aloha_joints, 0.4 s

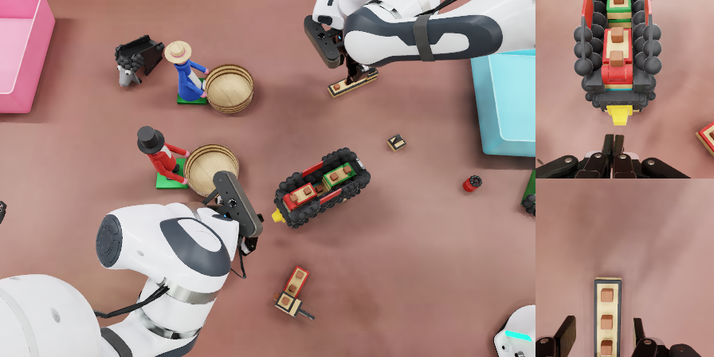R joints 12 46 25 -88 -24 128 -72, 599 -151 74, 2 -1 -100, 88 48 1, 52. L joints -133 26 53 -137 -143 173 115, 214 47 100, 32 -50 -81, -87 -49 -3, 1. Camera -4 -1 896, 36 3 -93, 3 -100 -2
[-2.315, 0.455, 0.932, -2.383, -2.500, 3.023, 2.014, 0.01, 0.208, 0.798, 0.443, -1.527, -0.411, 2.235, -1.261, 0.60]

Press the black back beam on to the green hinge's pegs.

[-2.315, 0.455, 0.932, -2.383, -2.500, 3.023, 2.014, 0.00, 0.205, 0.800, 0.448, -1.525, -0.404, 2.224, -1.259, 0.59]
